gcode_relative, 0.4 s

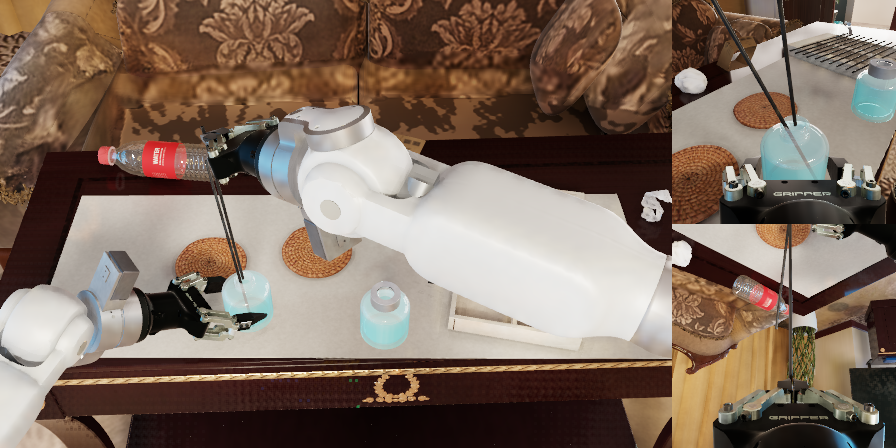R 688 164 321, 70 58 -41, -64 77 -1, 2. L 673 143 34, 51 -70 -50, -81 -58 0, 68. Camera 8 -3 886, 69 2 -72, 1 -100 -2

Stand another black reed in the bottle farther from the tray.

T1 G91 G1 X-0.9 Y-1.4 Z-10.6 A0.0 B0.0 C0.0 S0.0
T2 G91 G1 X0.0 Y0.0 Z0.0 A0.0 B0.0 C0.0 S57.8
